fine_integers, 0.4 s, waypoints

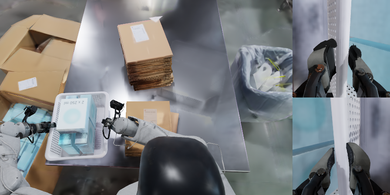R 460 278 138, 37 60 -71, -2 -76 -65, 17. L 428 563 138, 43 -48 -76, 15 -80 59, 17. Camera 56 55 1225, 47 0 -89, 3 -100 2
46044,27759,13752,-24035,1953,-4528,1668,42849,56297,13779,24786,3703,5107,1745

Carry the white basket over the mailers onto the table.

46181,28312,14837,-23833,1941,-4530,0,43689,56334,14880,24609,3610,5460,0
